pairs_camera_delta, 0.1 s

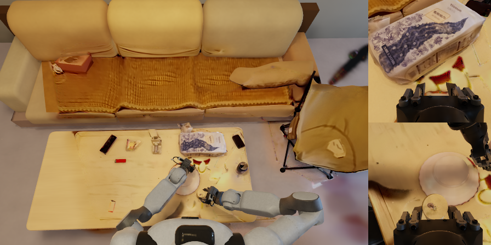R 106 446 1397, -45 16 88, 47 -79 39, 50. L 51 278 1540, 30 -8 95, 83 51 -22, 44. Camera 1598, 1 -44 -90

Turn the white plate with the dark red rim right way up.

R: position x=-1 y=-1 z=+0 rotation rx=+0.1 ry=-0.1 rz=+0.2 grip=-10 | L: position x=+17 y=+4 z=+17 rotation rx=-1.7 ry=+0.5 rz=+2.5 grip=-1
